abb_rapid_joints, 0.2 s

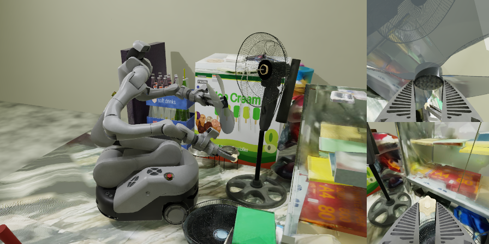R joints -95 -43 30 -131 51 -34 1, 486 -356 535, 84 18 -51, 19 -98 -2, 39. L joints 74 41 -6 -136 -93 29 -4, 468 23 727, 64 -76 -2, -49 -43 76, 67. Base. Head -18 31. Camera 151 -1920 1312, 4 94 -34, 100 -5 0
T_ROB_R: MoveAbsJ [-95.4,-42.9,30.0,-130.9,51.0,-33.6,1.5], vmax, fine, tool0;
T_ROB_R: g_MoveTo 38.6;
T_ROB_L: MoveAbsJ [73.9,41.0,-6.2,-135.5,-93.1,28.8,-3.8], vmax, fine, tool0;
T_ROB_L: g_MoveTo 67.5;
Set_base [0.0,0.0,0.0];
Set_head [-18.5,31.1];

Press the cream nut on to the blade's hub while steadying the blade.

T_ROB_R: MoveAbsJ [-96.5,-45.3,32.9,-129.9,49.4,-31.0,7.7], vmax, fine, tool0;
T_ROB_R: g_MoveTo 34.0;
T_ROB_L: MoveAbsJ [73.3,38.7,-5.7,-136.6,-97.8,28.3,1.2], vmax, fine, tool0;
T_ROB_L: g_MoveTo 56.7;
Set_base [-0.1,0.0,0.0];
Set_head [-18.4,31.1];
